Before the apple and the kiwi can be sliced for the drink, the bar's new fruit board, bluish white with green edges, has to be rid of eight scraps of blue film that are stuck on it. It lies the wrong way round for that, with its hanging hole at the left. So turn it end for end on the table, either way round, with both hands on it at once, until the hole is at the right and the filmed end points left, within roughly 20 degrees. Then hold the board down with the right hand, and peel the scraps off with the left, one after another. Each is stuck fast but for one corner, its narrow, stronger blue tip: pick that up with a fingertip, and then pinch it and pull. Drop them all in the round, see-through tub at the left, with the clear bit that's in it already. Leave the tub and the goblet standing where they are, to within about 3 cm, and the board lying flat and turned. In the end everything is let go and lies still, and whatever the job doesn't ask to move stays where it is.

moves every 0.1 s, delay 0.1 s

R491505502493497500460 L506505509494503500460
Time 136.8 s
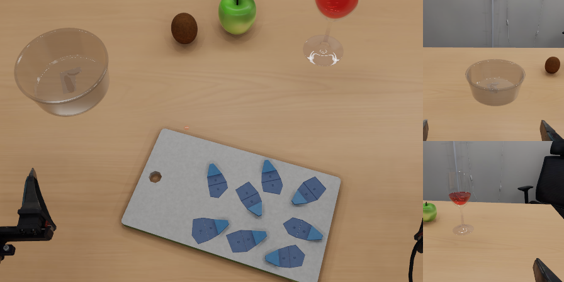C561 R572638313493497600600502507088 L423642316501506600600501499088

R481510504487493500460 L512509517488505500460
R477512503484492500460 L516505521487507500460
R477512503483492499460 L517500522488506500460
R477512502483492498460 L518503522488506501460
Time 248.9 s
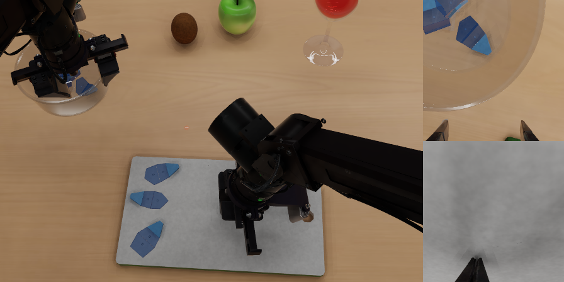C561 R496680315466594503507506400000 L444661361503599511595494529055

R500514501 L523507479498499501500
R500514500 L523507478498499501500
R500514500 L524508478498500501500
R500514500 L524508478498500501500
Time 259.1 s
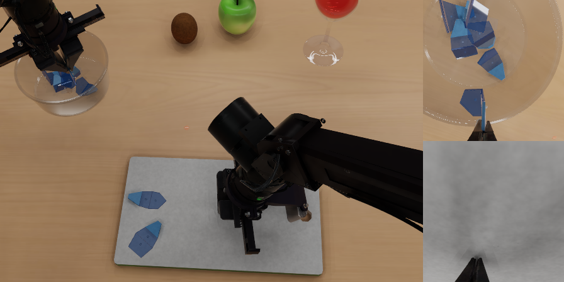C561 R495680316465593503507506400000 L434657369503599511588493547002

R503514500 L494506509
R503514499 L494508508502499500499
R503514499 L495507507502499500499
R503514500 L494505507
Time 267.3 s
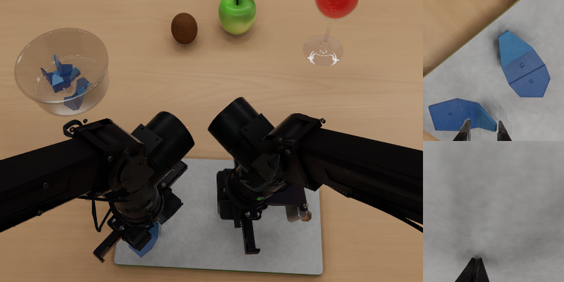C561 R495680316465593503507506400000 L470676307502600502566497575020

R503514499 L497500497
R503514500 L501500502
R503514500 L503499504
R503514499 L502500504
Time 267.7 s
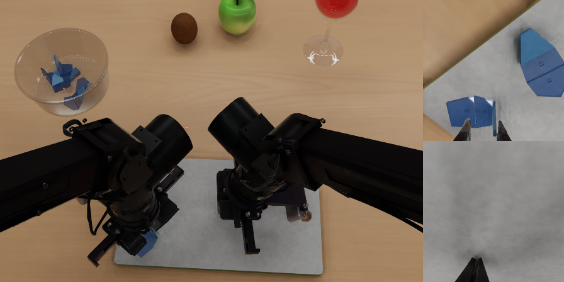C561 R495680316465593503507506400000 L468676305500600499566501575020

R503514499 L502500503
R503514500 L501500502
R503514500
R503514499
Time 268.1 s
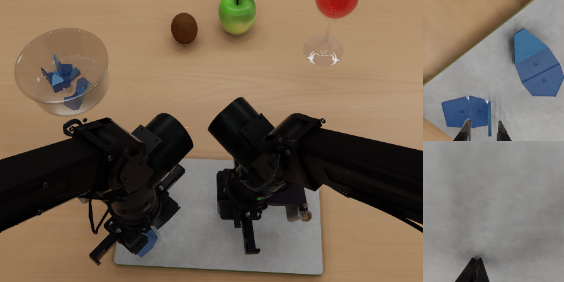C561 R495680316465593503507506400000 L469676306500600499566500575020

R503514500
R503514500 L501503501501500500480
R503514500 L501507502501500500480
R503514500 L500506502500500500493
R503514500 L499505500
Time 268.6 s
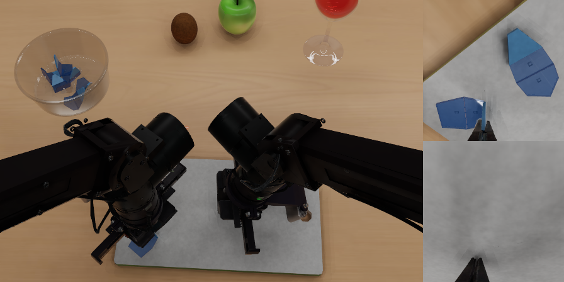C561 R495680316465593503507506400000 L469676306501600500566499575001

R503514500 L498501498
R503514500 L497496497
R503514499 L495491494
R503514499 L493487491
R503514500501500497500 L493478491
R503514499501500497500 L494473493
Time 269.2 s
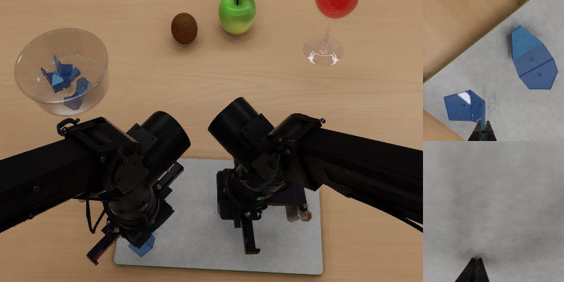C561 R495680316465593503507506400000 L468673305501600500567499575001

R503514500501500497500 L498480498
R504514499500500497500 L500489499
R504514499500500496500 L498500497
R504514499500500496500 L499500497
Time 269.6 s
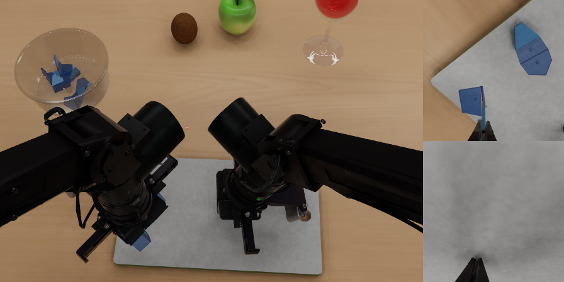C561 R495680316464593504507506400000 L467667305501600501566499575001

R504514499500500496500 L499500498
R504514499500500497500 L499500498
R504514499500500497500
R504514499500500497500
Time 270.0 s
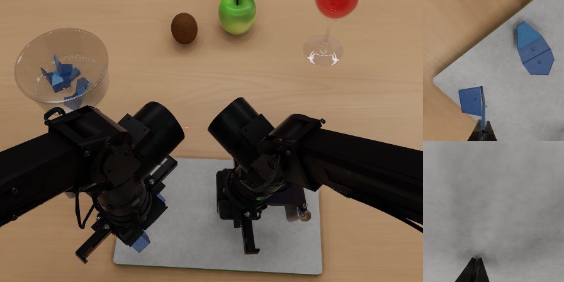C561 R495680316464593503507506400000 L467667304501600500566499575002

R504514499500500497500
R504514499500500497500
R504514499500500496500
R504514499500500497500
R504514499500500497500
R504514499500500497500 L495493511502502501499
R504514499500500496500 L489486523503504501499
R504514499500500496500 L485484532504506501499
R504514499500500497500 L483486533504507502499
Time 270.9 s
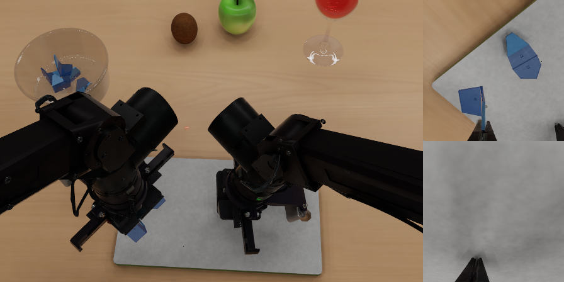C561 R495680316464593504507506400000 L465664309501600502568498573002

R504514499500500497500 L483489533504508502499
R504514499500500497500 L483490534505508502499
R504514499500500496500 L482492535505507502499
R504514499500500496500 L482492536505507502499
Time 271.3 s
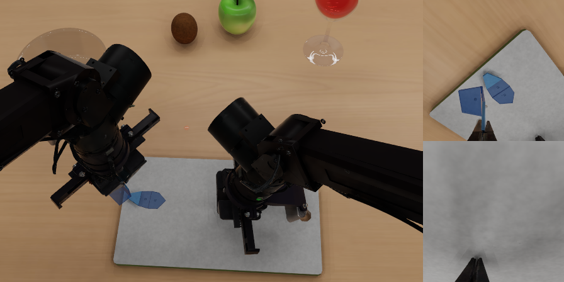C561 R495680316464593504507506400000 L459660321501600506573495568002

R504514499500500497500 L482492536504507503499
R504514499500500497500 L483491535504508503499
R504514499500500497500 L483491535504508502499
R504514499500500497500 L482491535505507502499
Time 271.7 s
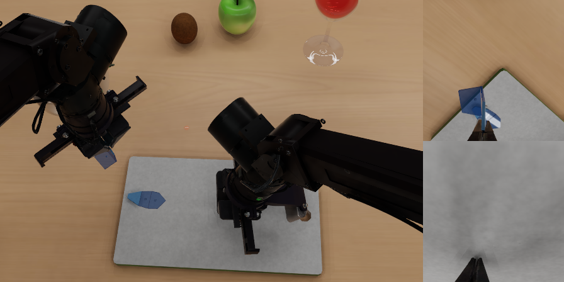C561 R495680316464593504507506400000 L454657335501599511578493562002

R504514499500500497500 L483492535505507502499
R504514499500500496500 L483492535504507502499
R504514499500500496500 L483492535504507502499
R504514499500500497500 L482493535504507502499
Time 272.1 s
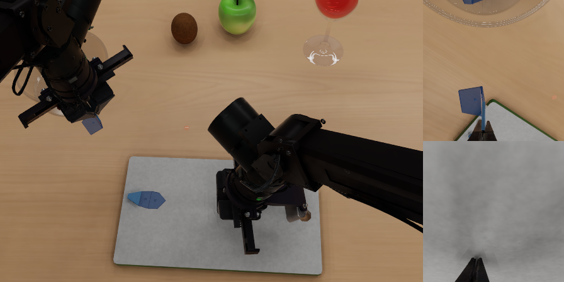C561 R495680316464593504507506400000 L448654348501599515583491556002

R504514499500500497500 L483495535504507502499
R504514499500500497500 L484497535504507501499
R504514499500500497500 L484498535504507501499
R504514499500500496500 L484498536505507501499
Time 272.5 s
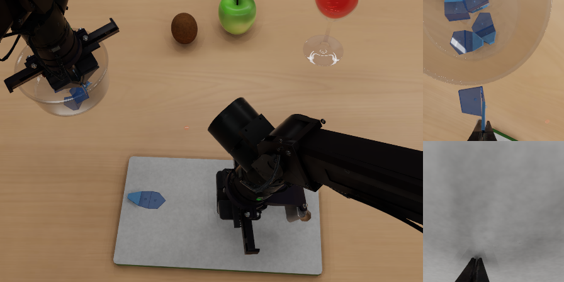C561 R495680316464593504507506400000 L441653361501598520586489549002

R504514499500500496500 L484500536505507501499
R504514499500500496500 L484502535504507501499
R504514499500500497500 L491501522503505501499
R504514499500500497500 L492505518503504500499
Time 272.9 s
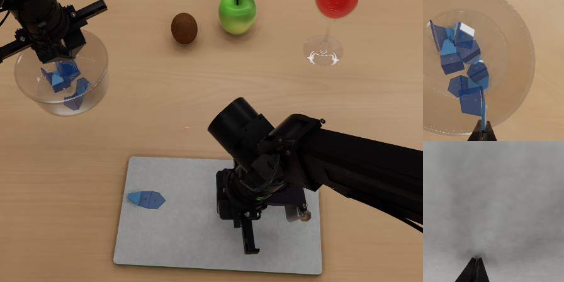C561 R495680316464593503507506400000 L436654374502597524590488542002

R504514499501500497500 L492506520503504500499
R504514499500500497500 L493508523504505500499
R504514499500500496500 L493504515503503501499
R504514499500500496500 L496503512503503500499
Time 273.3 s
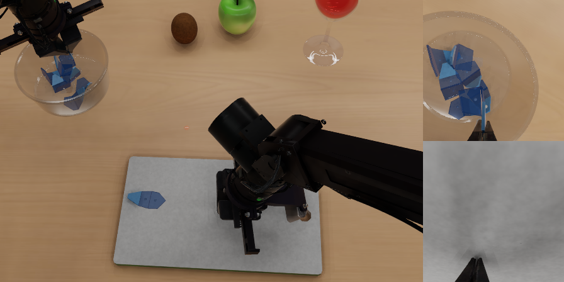C561 R495680316464593504507507400000 L433657379503597525592488538002

R505514499500500496500 L497503513504502500499
R504514499500500496500 L497506512503502500499
R504515499500500496500 L496505511503502501499
R504515499500500496500 L497503511503502500499
